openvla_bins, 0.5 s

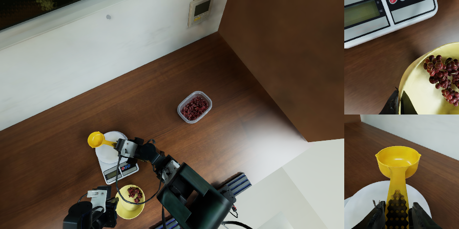R -222 129 615, -94 -20 28, 27 -93 24, 18. L -222 338 586, 21 -9 97, 97 -10 -22, 4. Camera 737, 0 -29 -96

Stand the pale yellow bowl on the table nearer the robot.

126 135 138 130 122 130 0 129 133 138 128 128 128 0
